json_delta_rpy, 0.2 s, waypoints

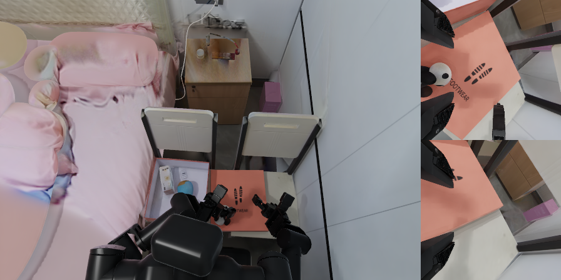R 358 -314 89, 63 11 -77, -29 -89 -36, 82. L 324 -118 127, 38 -43 -82, -58 -80 15, 82. Camera 59 -44 1442, 41 1 -91, 5 -100 1

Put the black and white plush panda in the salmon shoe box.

{"right": {"position": {"x": -0.2, "y": -0.5, "z": -0.1}, "rotation": {"roll": 0.8, "pitch": -0.3, "yaw": 0.2}}, "left": {"position": {"x": -46.6, "y": 11.3, "z": -8.4}, "rotation": {"roll": 10.7, "pitch": 2.3, "yaw": -0.5}}}
